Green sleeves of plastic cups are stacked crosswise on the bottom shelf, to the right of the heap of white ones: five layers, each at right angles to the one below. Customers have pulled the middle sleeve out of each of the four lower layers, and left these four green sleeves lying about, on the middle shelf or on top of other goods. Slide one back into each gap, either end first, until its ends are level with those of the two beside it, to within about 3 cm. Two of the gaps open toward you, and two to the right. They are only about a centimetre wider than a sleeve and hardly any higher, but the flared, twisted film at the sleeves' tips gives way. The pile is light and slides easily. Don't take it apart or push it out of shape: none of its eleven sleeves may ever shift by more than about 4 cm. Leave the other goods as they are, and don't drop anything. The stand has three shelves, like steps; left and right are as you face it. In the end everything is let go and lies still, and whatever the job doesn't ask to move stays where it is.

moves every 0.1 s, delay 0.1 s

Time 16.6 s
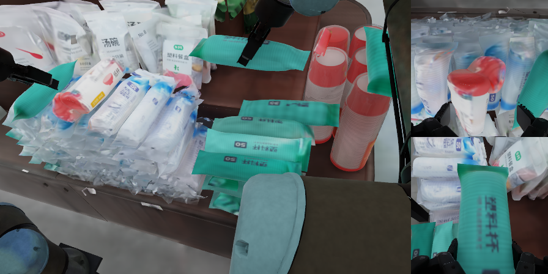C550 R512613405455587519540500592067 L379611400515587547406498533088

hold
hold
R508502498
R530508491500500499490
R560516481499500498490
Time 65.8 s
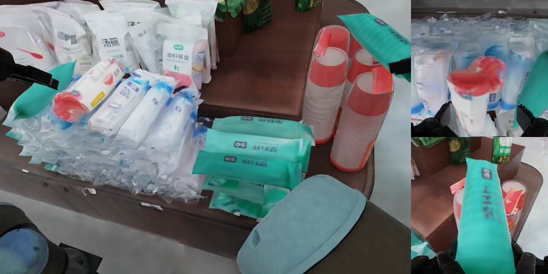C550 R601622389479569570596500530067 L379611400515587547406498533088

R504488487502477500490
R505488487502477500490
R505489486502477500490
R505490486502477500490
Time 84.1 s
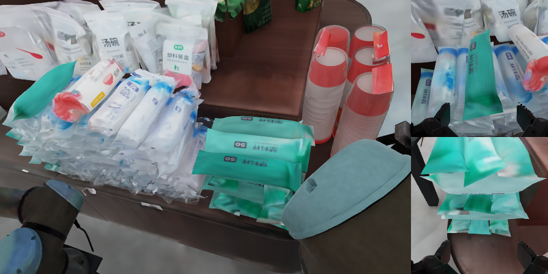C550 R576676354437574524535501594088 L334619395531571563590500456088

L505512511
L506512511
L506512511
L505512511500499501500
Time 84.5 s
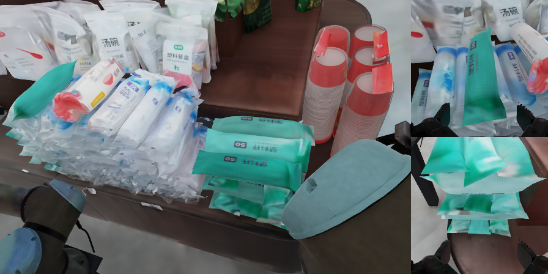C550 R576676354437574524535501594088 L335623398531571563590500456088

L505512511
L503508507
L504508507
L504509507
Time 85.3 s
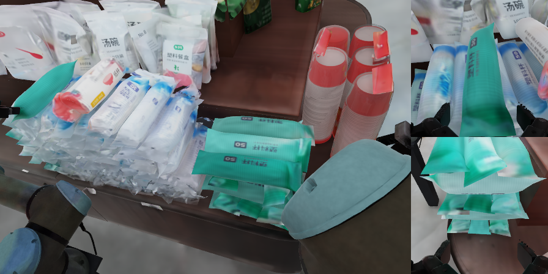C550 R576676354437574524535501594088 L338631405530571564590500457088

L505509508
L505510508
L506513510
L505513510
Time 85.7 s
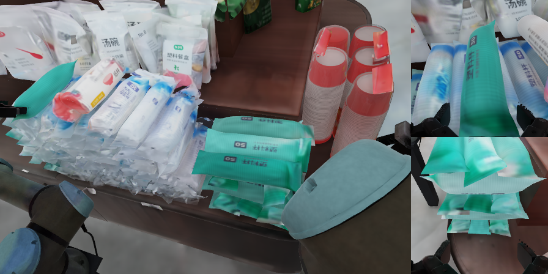C550 R576676354437574524535501594088 L340634408530571564590500457088

L505512510
L504509507
L503507505
L502506504
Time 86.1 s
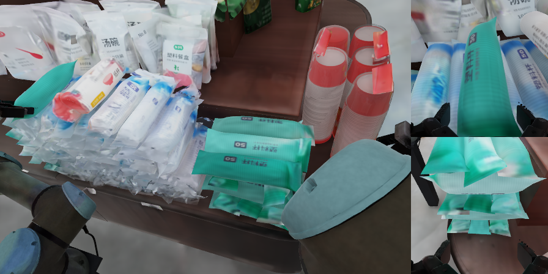C550 R576676354437574524535501594088 L341638411530571564590500457088

L502504503500500500460
L501502501500500500460
L500501500500500500460
L500500500500500500460
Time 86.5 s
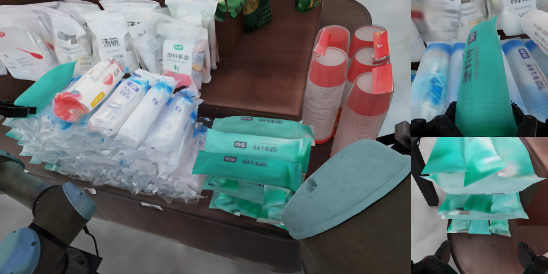C550 R576676354437574524535501594088 L342639412530571564590500457070

L500500500500500500460
L500500500500500500460
L500500500500500500460
hold
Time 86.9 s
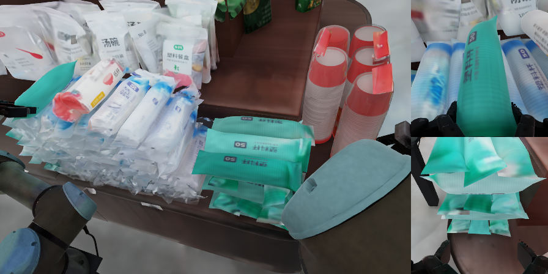C550 R576676354437574524535501594088 L342639412530571564590500457068

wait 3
L499482497
L498465494
L496445490
L496440489
L495443482
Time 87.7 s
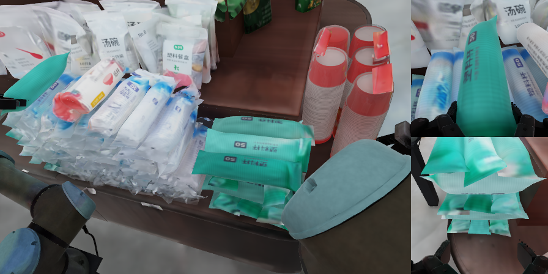C550 R576676354437574524535501594088 L340624410531571564590500457067

L495452476500499500490
L496473481
L498488492
hold
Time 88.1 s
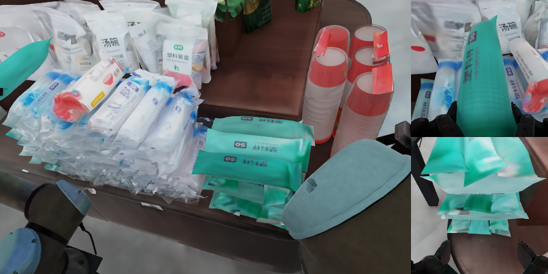C550 R576676354437574524535501594088 L339612403530571564590500457067

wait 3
L507498498
L526492494
L555485486499500501490
L584480475498500501490
L608481461497500502490
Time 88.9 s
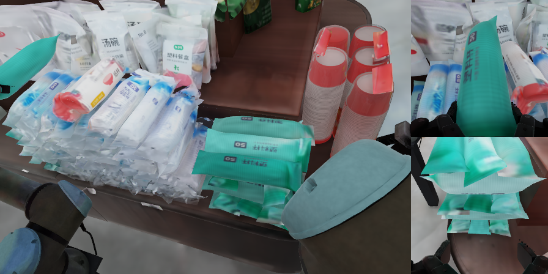C550 R576676354437574524535501594088 L351608400530571563590500457067

L624486446497499502490
L633496429498499502490
L633510413499498501490
L584512440
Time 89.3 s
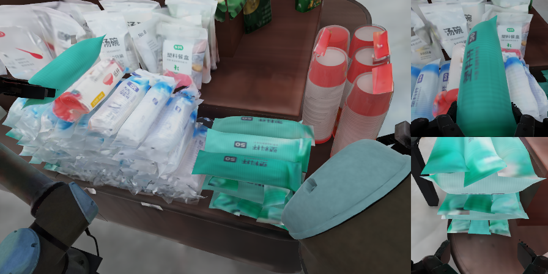C550 R576676354437574524535501594088 L395604380528574561591500458067

L579521431
L579534418501498501490
L570531426
L557539426
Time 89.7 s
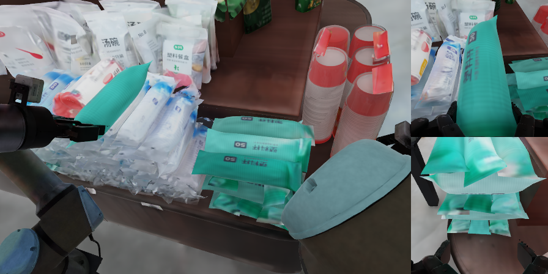C550 R576676354437574524535501594088 L427613352526574562592501460067

L549549420502499499490
L558571393504498499490
L540571406504497498490
L525567421504498498490
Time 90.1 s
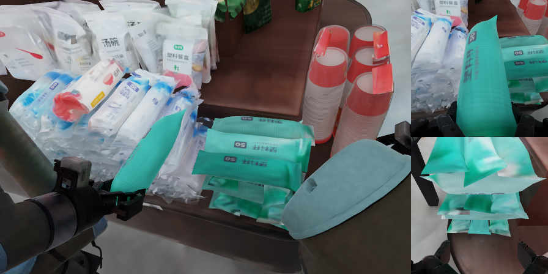C550 R576676354437574524535501594088 L446632322525572565593501462067

L514558438504499498490
L506546456503499498490
L502528474
L500513490
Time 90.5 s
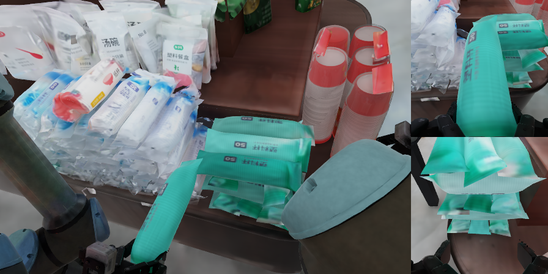C550 R576676354437574524535501594088 L451651300526569568593500464067

L500503498
hold
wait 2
L504504497
L515513489501500499490
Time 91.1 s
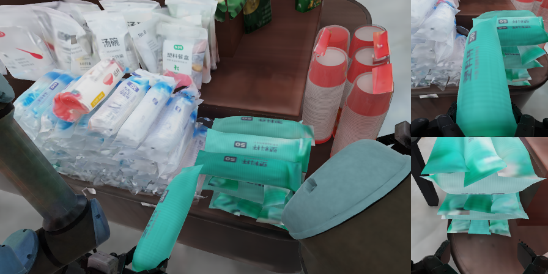C550 R576676354437574524535501594088 L451653298526569568593500464067

L529527479
L542541472502500499490
L550553471502499500490
L551559476503499500490
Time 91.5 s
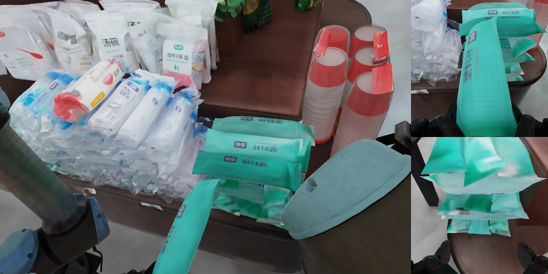C550 R576676354437574524535501594088 L465667290527567569593500464067

L547559483
L537552490502500499490
L525535495
L511516499
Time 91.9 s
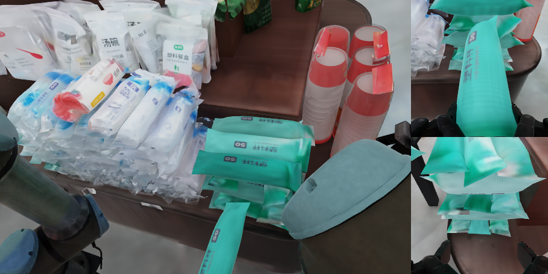C550 R576676354437574524535501594088 L478684285526565571594500465067

L503504500
hold
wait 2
L502502505
L504503511499499500490
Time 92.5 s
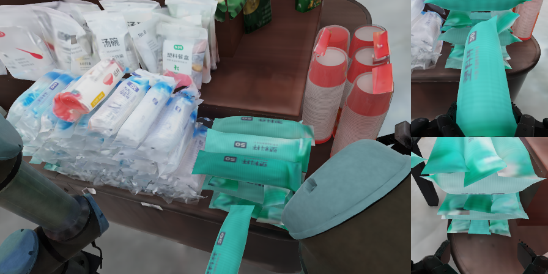C550 R576676354437574524535501594088 L480687285527565571594500465067

L506504515
L506504516498500501490
L505502510
L504501511
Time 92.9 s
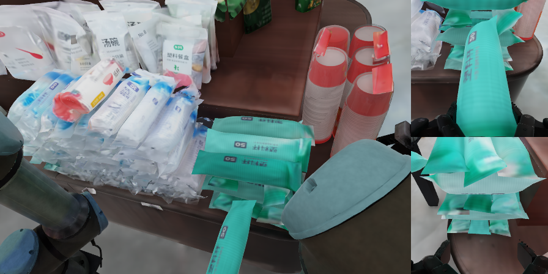C550 R576676354437574524535501594088 L482688290526566570594500465067

L505500511
L506500516
L506500516
L506499516499500500490
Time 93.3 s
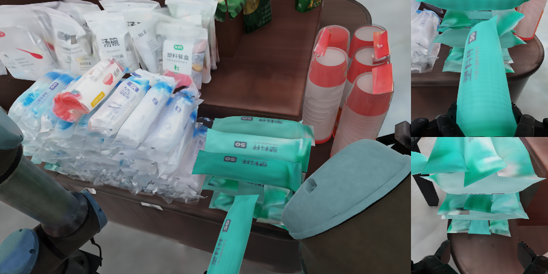C550 R576676354437574524535501594088 L483688294526567570594500465067

L506500514
L506499514
L505500515499500500490
L506500516
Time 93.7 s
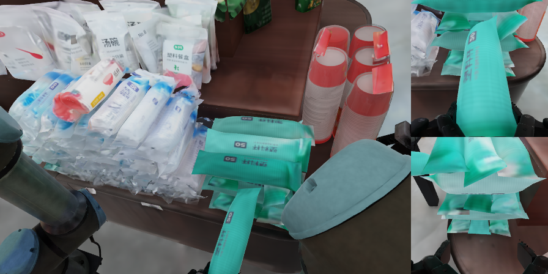C550 R576676354437574524535501594088 L485689299526567569594500465067

L506500516
L506500515499500501490
L505500515
L505500513
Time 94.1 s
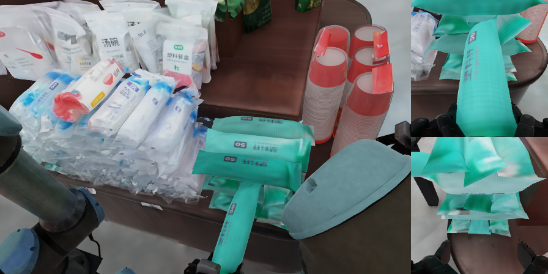C550 R576676354437574524535501594088 L488689305525568569594500465067

L504500512
L504500511499500500490
L504500511498500500490
L504500511497500501490
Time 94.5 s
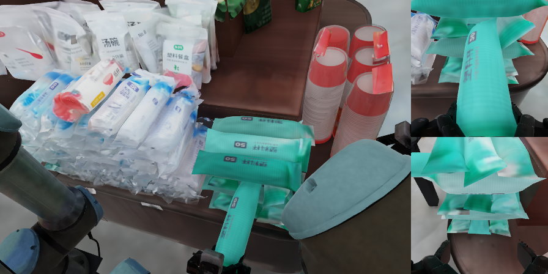C550 R576676354437574524535501594088 L489689309525569568594500465067

L504499510
L504499510497500501490
L504499510
L505500512
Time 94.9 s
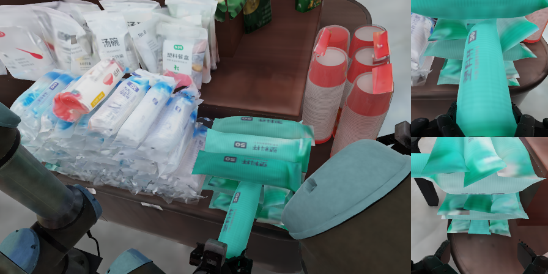C550 R576676354437574524535501594088 L491689313524571566594500465067

L505500514
L506500516
L505500516
L505500516
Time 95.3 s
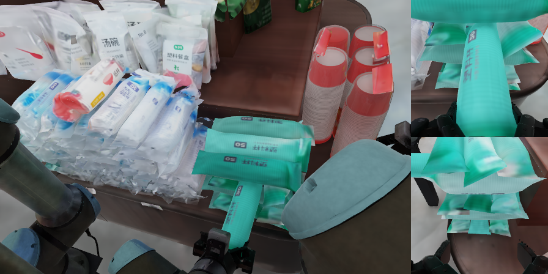C550 R576676354437574524535501594088 L493689319524572565594500465067

L506500516
L505500514
L505500513
L505500513
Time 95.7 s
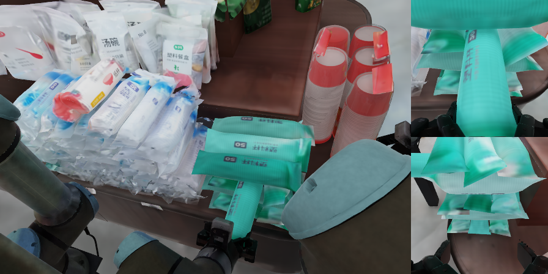C550 R576676354437574524535501594088 L494689323524572565594500465067

L506501516
L507500516
L507500516
L507499515
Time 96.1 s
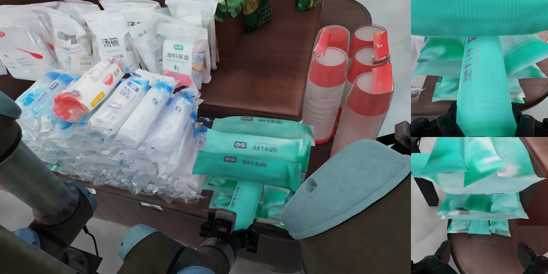C550 R576676354437574524535501594088 L496689329524572565594500465067

L505500513
L505500513
L506500514
L506500516
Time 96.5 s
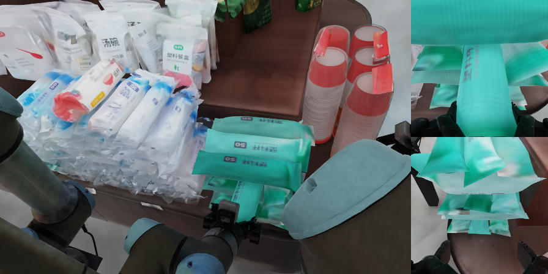C550 R576676354437574524535501594088 L498689334524572565594500465067

L507499515
L506500515
L507500515
L506500514
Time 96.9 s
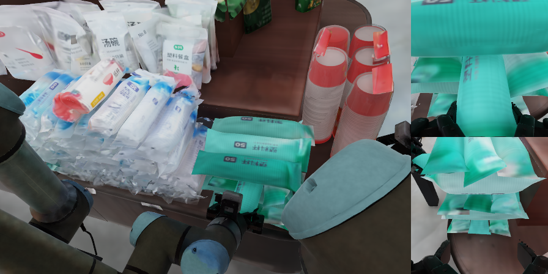C550 R576676354437574524535501594088 L500689339524572565594500465067

L505500511
L503500508
L502500504499500500514
L501499502499500500513
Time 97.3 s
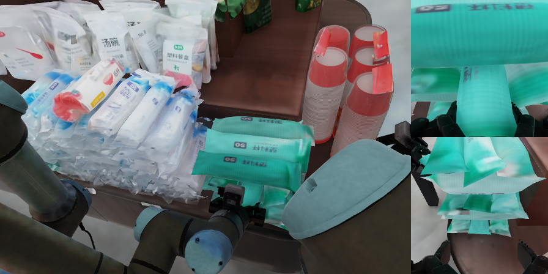C550 R576676354437574524535501594088 L502689343524572565594500465067

L501500500500500500513
L501499500500500500509
hold
hold
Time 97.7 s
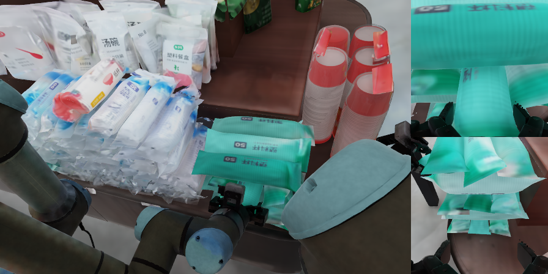C550 R576676354437574524535501594088 L502689343524572565594500465080

hold
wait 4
L498500495
L495500489
L494500484
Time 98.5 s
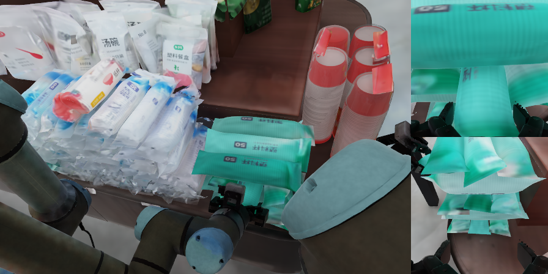C550 R576676354437574524535501594088 L502689342524572565594500465080

L493501484
L495501487
L494501487
L494501486
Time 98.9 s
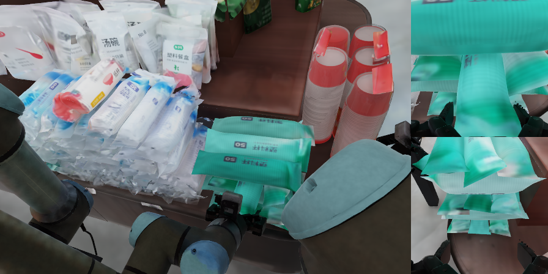C550 R576676354437574524535501594088 L500689337524572565594500465080

L493501484
L493501484
L494501487
L494501487500500500460
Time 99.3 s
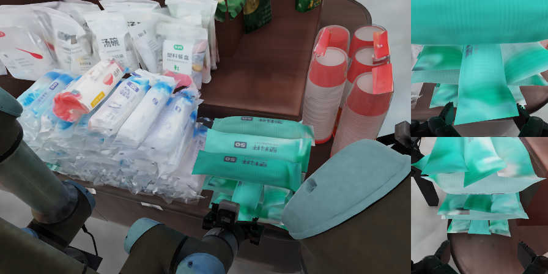C550 R576676354437574524535501594088 L498688331524572565594500465080

L494501487500500500460
L496501491500500500460
L498501497500500501460
L500501501500500501460
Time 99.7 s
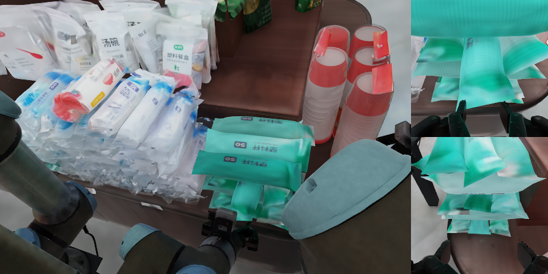C550 R576676354437574524535501594088 L496688328524572565594500465044

L500501501500500501461
L500502502500500500471
L500502502500500500486
L500502502
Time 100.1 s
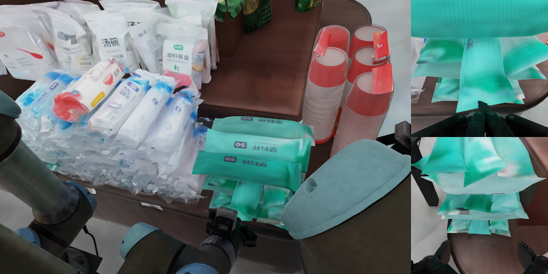C550 R576676354437574524535501594088 L497688329524572565594500465000

L500502502
L502501507
L504501512
L506501516
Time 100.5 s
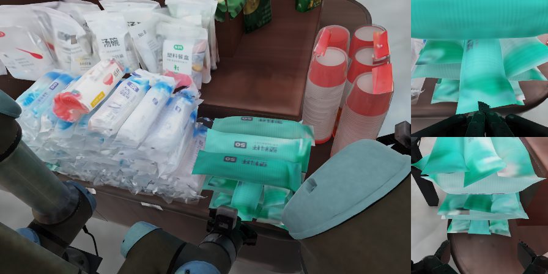C550 R576676354437574524535501594088 L497688330524572565594500465000

L506502516
L506501516
L505501514
L506501514
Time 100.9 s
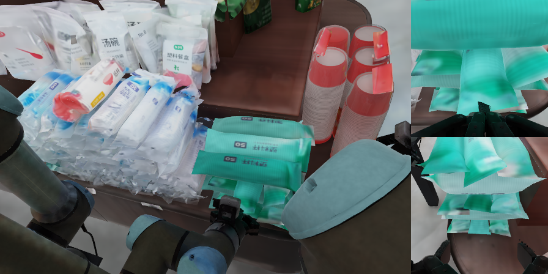C550 R576676354437574524535501594088 L499688336524572565594500465000

L506502514
L506501515
L506501515
L506501516
